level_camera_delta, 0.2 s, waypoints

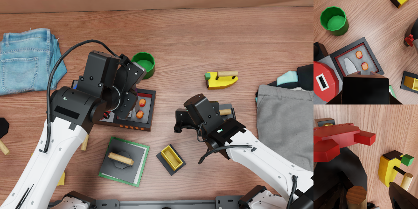R 155 805 272, 8 80 60, -9 -59 80, 52. L -72 654 267, 34 84 42, 80 -2 -60, 21. Camera 893, 0 94 34, 100 0 0

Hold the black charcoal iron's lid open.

R516502494516507497499 L500499500501499501498
